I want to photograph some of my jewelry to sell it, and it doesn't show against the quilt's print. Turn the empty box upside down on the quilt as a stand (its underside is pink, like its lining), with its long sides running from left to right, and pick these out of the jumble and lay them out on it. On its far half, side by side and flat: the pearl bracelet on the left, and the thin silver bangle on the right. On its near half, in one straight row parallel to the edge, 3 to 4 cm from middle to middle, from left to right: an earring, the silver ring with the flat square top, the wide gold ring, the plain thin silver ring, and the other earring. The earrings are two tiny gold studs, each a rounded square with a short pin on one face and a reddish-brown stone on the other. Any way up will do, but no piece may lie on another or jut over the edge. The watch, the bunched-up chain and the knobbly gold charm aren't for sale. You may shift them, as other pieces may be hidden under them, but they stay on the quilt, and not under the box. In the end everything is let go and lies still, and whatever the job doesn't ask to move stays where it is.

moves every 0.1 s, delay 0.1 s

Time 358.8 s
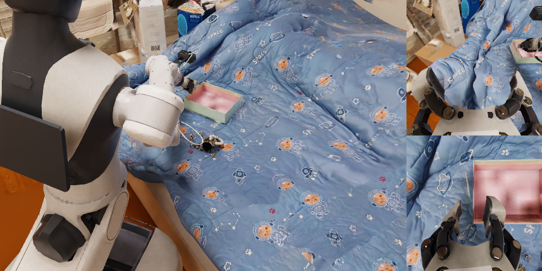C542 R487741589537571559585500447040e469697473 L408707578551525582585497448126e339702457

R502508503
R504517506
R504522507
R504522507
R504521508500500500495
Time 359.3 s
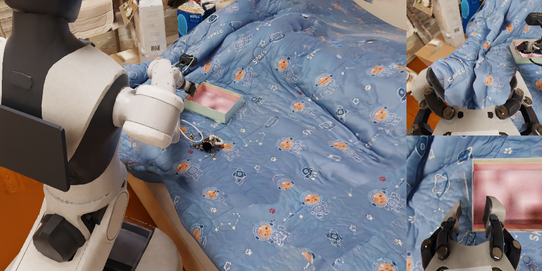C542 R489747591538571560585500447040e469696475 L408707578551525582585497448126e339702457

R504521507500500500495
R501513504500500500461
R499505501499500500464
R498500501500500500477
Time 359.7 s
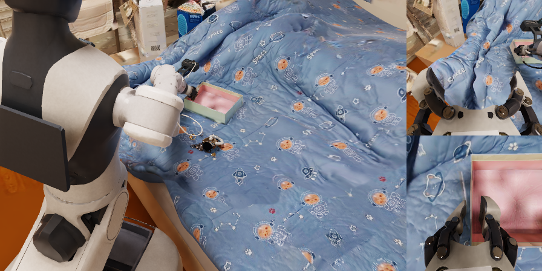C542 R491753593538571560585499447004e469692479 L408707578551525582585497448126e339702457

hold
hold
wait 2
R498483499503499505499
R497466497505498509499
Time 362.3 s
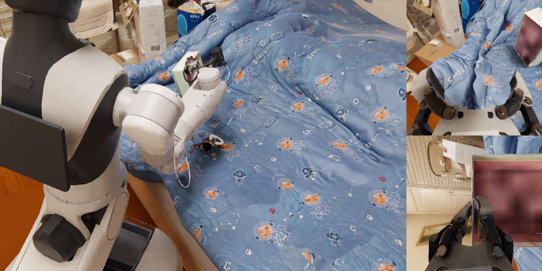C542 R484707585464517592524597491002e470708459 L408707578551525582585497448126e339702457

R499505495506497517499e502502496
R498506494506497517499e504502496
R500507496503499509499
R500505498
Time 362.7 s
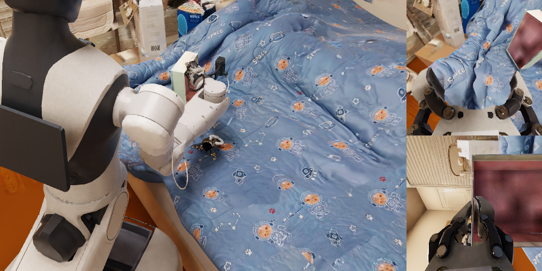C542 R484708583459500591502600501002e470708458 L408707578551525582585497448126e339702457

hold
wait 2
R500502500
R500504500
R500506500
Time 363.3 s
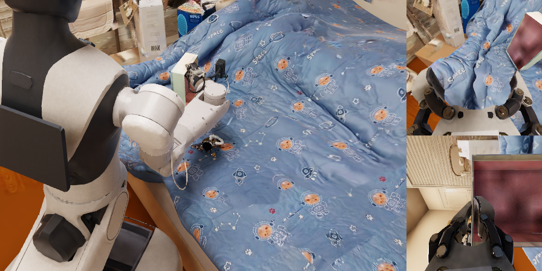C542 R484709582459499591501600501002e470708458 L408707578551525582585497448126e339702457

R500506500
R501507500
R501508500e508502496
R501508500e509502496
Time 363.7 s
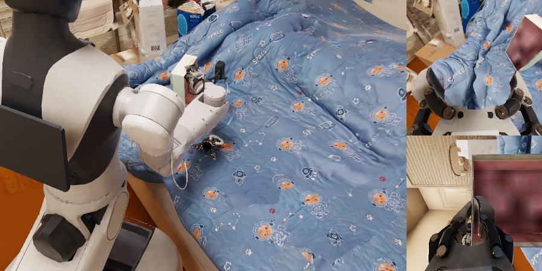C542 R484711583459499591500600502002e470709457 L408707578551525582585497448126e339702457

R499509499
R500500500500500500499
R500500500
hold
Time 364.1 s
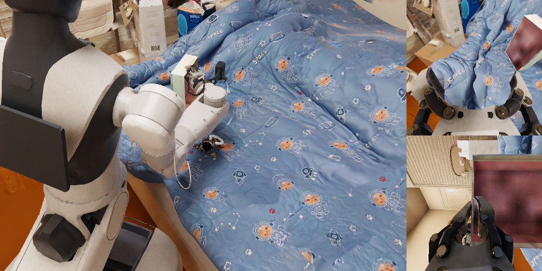C542 R484711583459498591500600503002e472709457 L408707578551525582585497448126e339702457

hold
hold
R498502500497497493521
R496503499493495486521
R496502499492493483537
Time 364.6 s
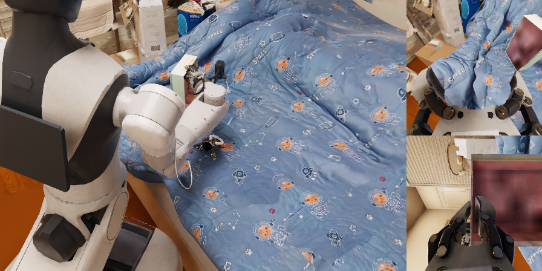C542 R483713582456507590509600497019e474709457 L408707578551525582585497448126e339702457

R496497500493493483525
R497499500492493483533
R496499500492493483521
R496500500492492484529
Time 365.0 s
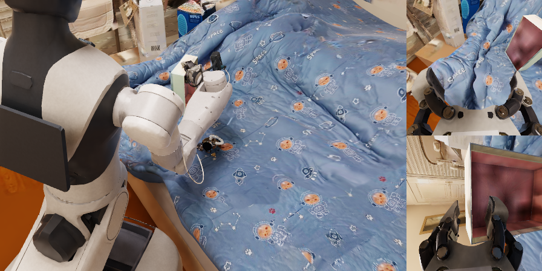C542 R481713582452526584529595488054e480708458 L408707578551525582585497448126e339702457

R496501500492492484519
R497503501491493484523
R497505500490493484514
R497505500490493485515
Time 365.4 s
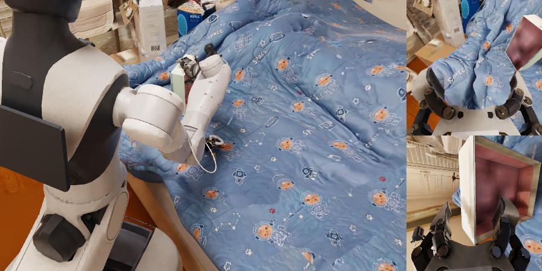C542 R480715582452547574551584480085e487704463 L408707578551525582585497448126e339702457

R499506500490494484509
R500507500490495484508
R500507499490495484500
R501508499489496483500e517480515
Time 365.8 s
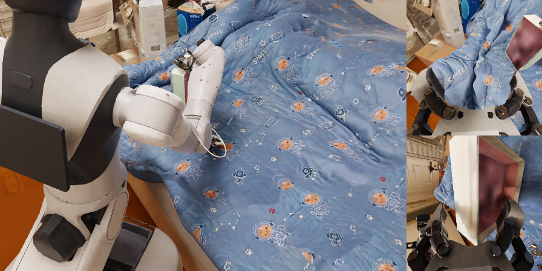C542 R479718581458567562569567474098e492698468 L408707578551525582585497448126e339702457

R502508499489496483500e516478516
R510506496491496486493
R516502494493497489493
R526498492497500494486
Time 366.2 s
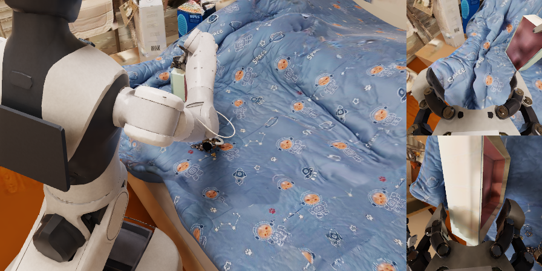C542 R480721580470582550583548470096e498691473 L408707578551525582585497448126e339702457

R529494491499500499490e525493492
R533495490500501501486e528494489
R535496490500501499491
R531498489501500501489
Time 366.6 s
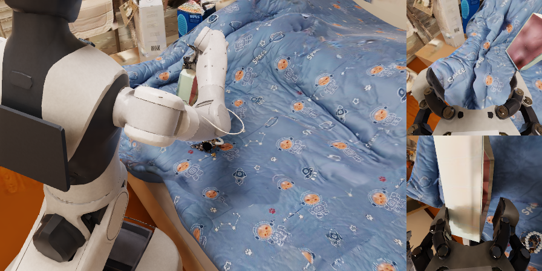C542 R491719576472583548583546470080e505689471 L408707578551525582585497448126e339702457

R531499489502500503493
R533506489505502508500e520505477
R532509489508504513500e519509471
R535519487508505513506
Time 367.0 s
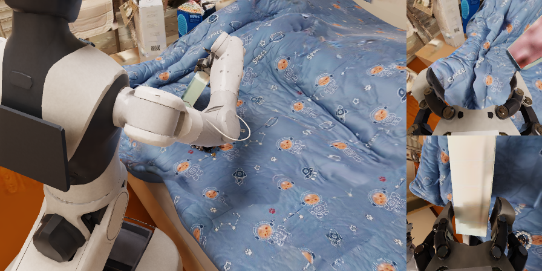C542 R504719572463575555577558473071e512690463 L408707578551525582585497448126e339702457

R532523487507504512506
R523520490504503508505
R522521491504503508506
R522524492506503510505
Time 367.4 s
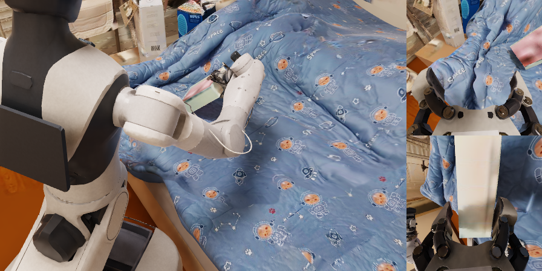C542 R512726569456565563569569477078e514694456 L408707578551525582585497448126e339702457

R521524491503504508500
R518525492503504508505
R518526494506503509505
R518534492504504510507
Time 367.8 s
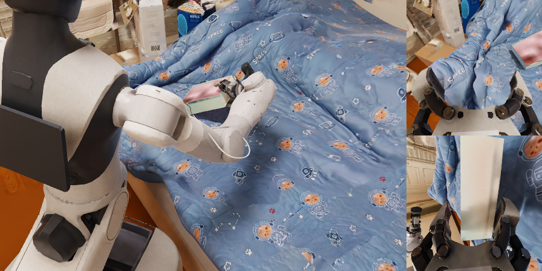C542 R519734567452553569559578481084e513696454 L408707578551525582585497448126e339702457

R514533494503504509500
R510525497502502507500
R508520498502501505500
R511512497501501503500
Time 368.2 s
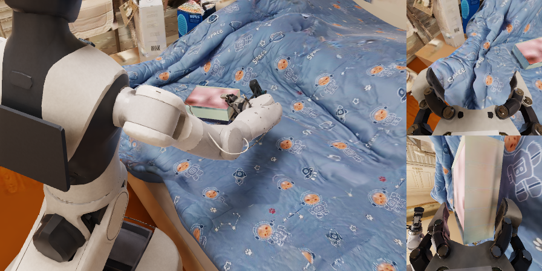C542 R524746564449545573550585483089e513694457 L408707578551525582585497448126e339702457

R514508495
R517496492
R520489489
R516469487e510508475
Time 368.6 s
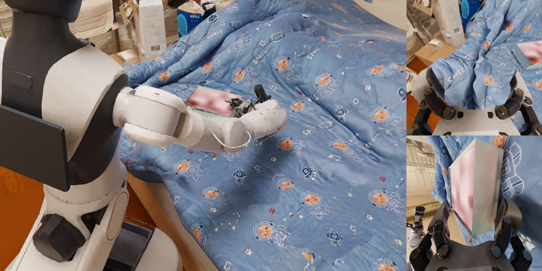C542 R530747561448543574548586483089e515692458 L408707578551525582585497448126e339702457

R510453485
R503467490
R501489496
R499502498
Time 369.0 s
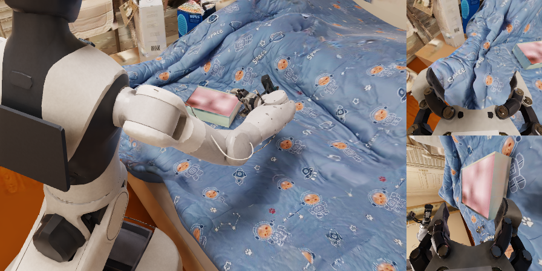C542 R532735558449543574548586483089e518694450 L408707578551525582585497448126e339702457

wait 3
R501499499e501499500
R501497500498499497500e503497499
R502493501496498492500e506495497
R501488502495497488500e509493495
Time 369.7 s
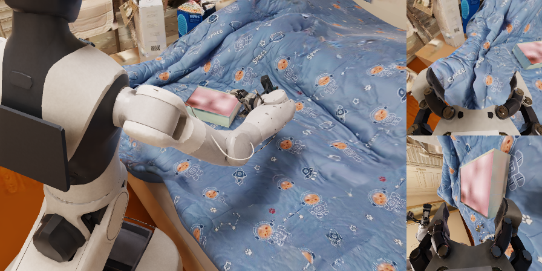C542 R532735557449547572550584481089e519694449 L408707578551525582585497448126e339702457

R500484502495497485500e512492493
R496486501493496481500e514490491
R491487498492495479500e515489490
R486488495493495478500e516488488
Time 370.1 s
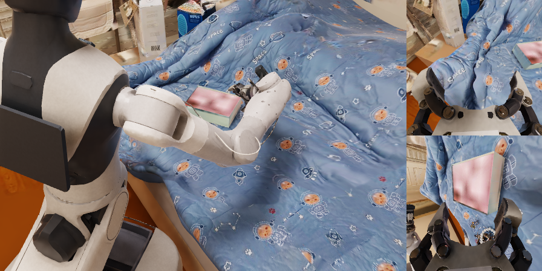C542 R532731557459564565568569475089e523691446 L408707578551525582585497448126e339702457

R482492491493496477500e516487486
R476496485493495477500e516486485
R471499480494495478500e516485484
R470504474494495479500e515484483
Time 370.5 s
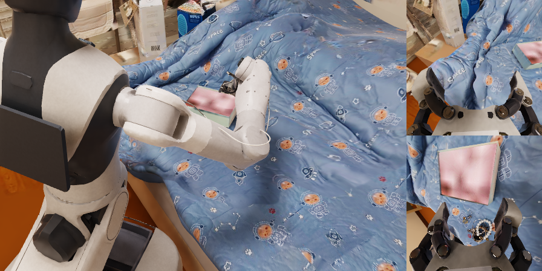C542 R525729552479581555587541472089e529686440 L408707578551525582585497448126e339702457

R468507468495495480500e514484483
R467508464496495483500e513484483
R467509461497495486500e511485483
R470509460498495488500e509486484
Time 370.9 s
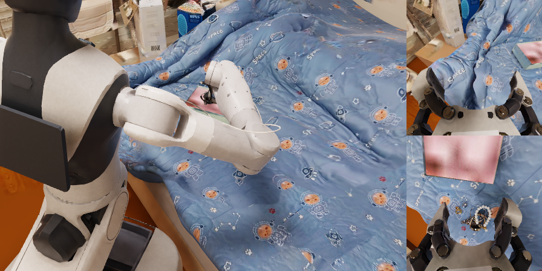C542 R513732539499588548595516474089e535679433 L408707578551525582585497448126e339702457

R472507460498496490500e508487485
R476505463498497493500e506489487
R480503469499497495500e505491489
R487502477500498496500e504493492
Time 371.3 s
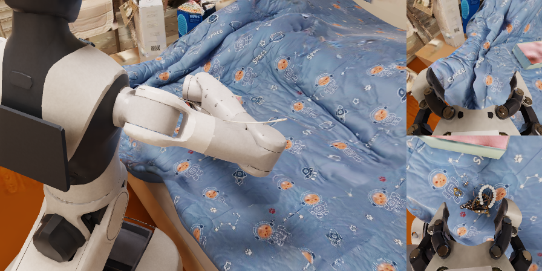C542 R503735524508589546597503478089e537675428 L408707578551525582585497448126e339702457

R492500486e502495495
R497499495e501498498
hold
R501499502
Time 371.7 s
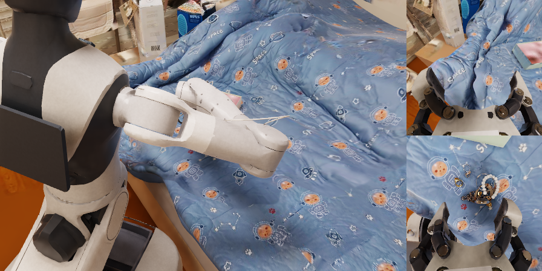C542 R500735519509589546598500479089e538673426 L408707578551525582585497448126e339702457

R501499501
R501499501
R501499501
R501499501
R501499501
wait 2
R505503504493502503494
R509506507485504505494
R512506512483505506489
R511506512484505506492
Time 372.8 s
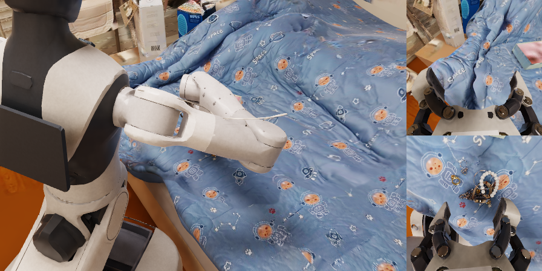C542 R502737519506594533597502476083e538674432 L408707578551525582585497448126e339702457

R512508511484505506489
R512508511483505506493
R512509511483505506489
R511511510483505506492e491486539
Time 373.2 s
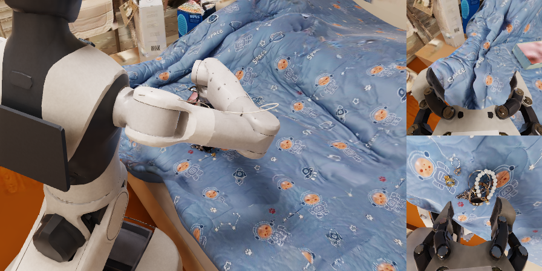C542 R506740523499600509595504470071e535673444 L408707578551525582585497448126e339702457

R508513507488503504491e494485529
R510512506494502500495
R504512502496501500500
R501510501497501501500
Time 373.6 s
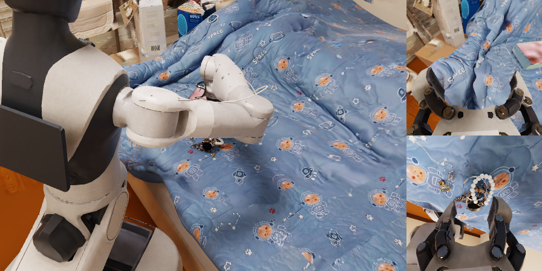C542 R509745525494600495594504465061e533670454 L408707578551525582585497448126e339702457

R500509501497501501500e499491509
R500509500497501501500e500488510
R504507501
R503507501498500500500
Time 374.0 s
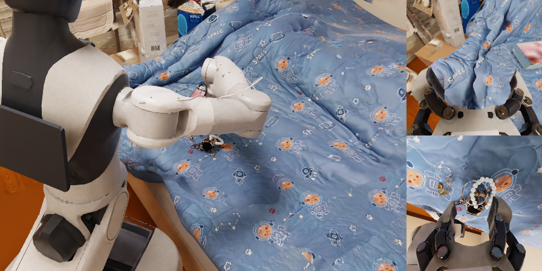C542 R509748526492599491593504464061e532668457 L408707578551525582585497448126e339702457

R500506501
R499503500e499494506
R498502499e500493504
hold
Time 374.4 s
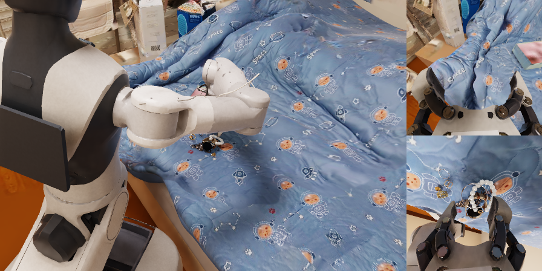C542 R509750526492599490593504464061e531667459 L408707578551525582585497448126e339702457

hold
hold
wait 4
R501507500500500502500
R502513500
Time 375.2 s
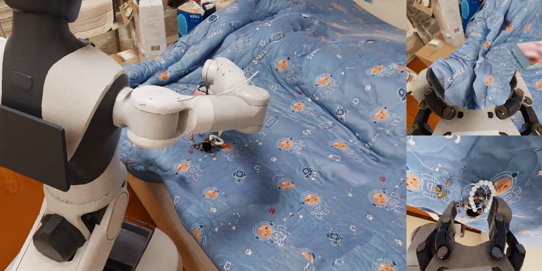C542 R509750526492599490593504464061e531667459 L408707578551525582585497448126e339702457

R501513499
R499508499
R499504499500500501481e501495502
R499502499500500501481e502494501
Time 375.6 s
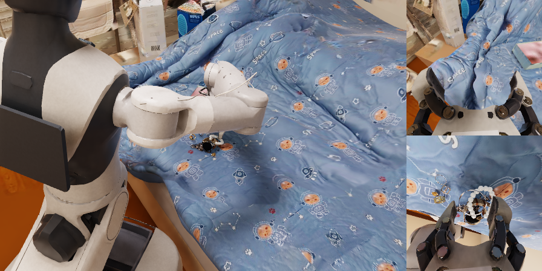C542 R509754526490599490593506464058e531668460 L408707578551525582585497448126e339702457

R503500499500500499488
R502500500500500500492
R501500499500500500492
R501500499500500500493
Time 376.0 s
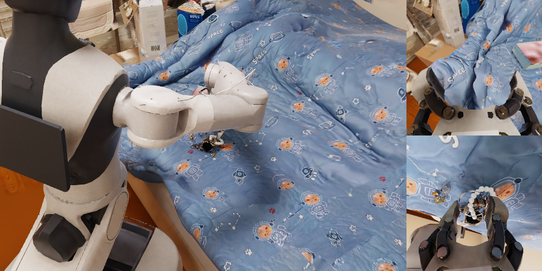C542 R509754526490599490593506464050e531667460 L408707578551525582585497448126e339702457

R500487499
R500474499
R501466502
R501465502
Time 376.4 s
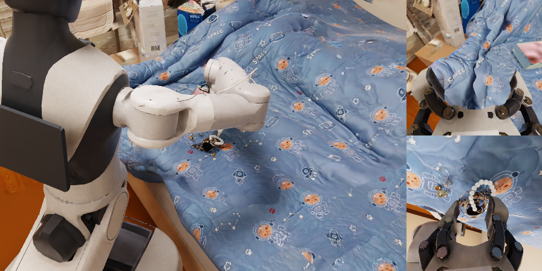C542 R509748526489599489593506464050e532664460 L408707578551525582585497448126e339702457

R505475516504500498490e502478506
R510486530508500496490e497482513
R512493531508499495490
R510497530507500496490
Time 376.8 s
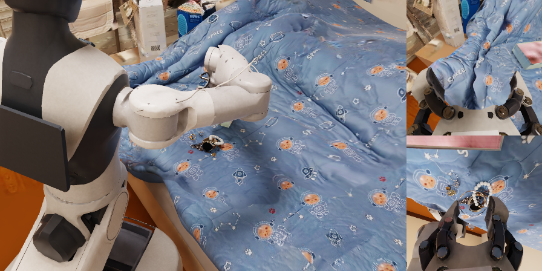C542 R512740534493600497593506464050e532658462 L408707578551525582585497448126e339702457

R510500534508500495490
R511500536509500495490
R506501520504500498490
R506501520504500498490
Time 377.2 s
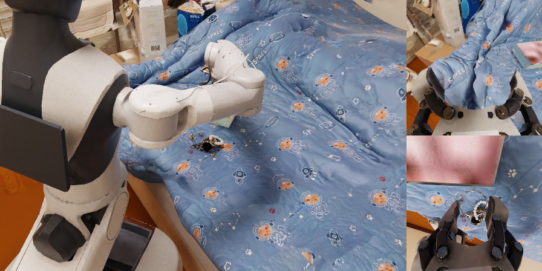C542 R516739547499600508594504465050e529657467 L408707578551525582585497448126e339702457

R508501529507500496490e490498513
R510501536509500495490
R507500520504500497490
R507500520504501497490
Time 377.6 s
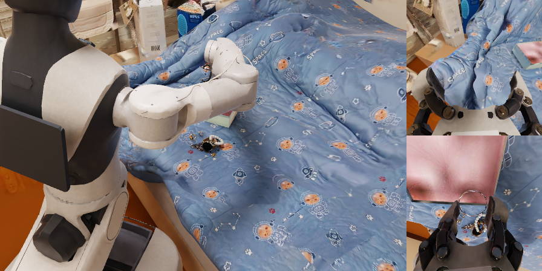C542 R519739558504599517594502465050e525657472 L408707578551525582585497448126e339702457

R508501527506500496490
R508501529507500496490
R507502521505500498490
R506506515504500498490
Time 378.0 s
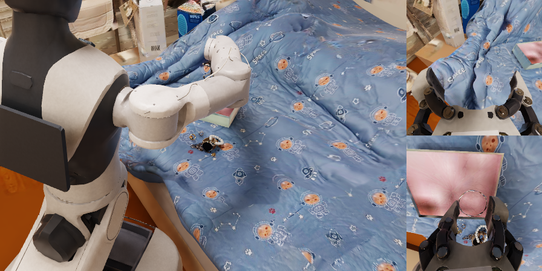C542 R522739568508597525594501465050e520658476 L408707578551525582585497448126e339702457

R504509512503500498490
R502510510502500499490
R502508508
R503506506501500499490
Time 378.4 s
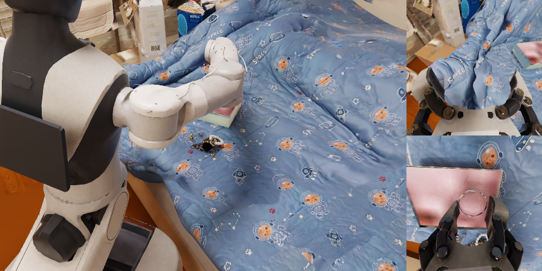C542 R523741574510595529594500465050e516660479 L408707578551525582585497448126e339702457

R502505505502500499490
R501505505
R501506505501500499490
R502505505
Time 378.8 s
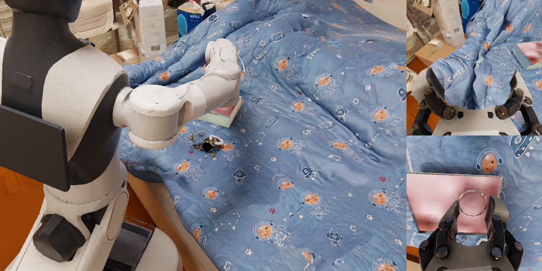C542 R524743576512594531594500465050e514661481 L408707578551525582585497448126e339702457

R501505502
R501503500
R500502499
hold
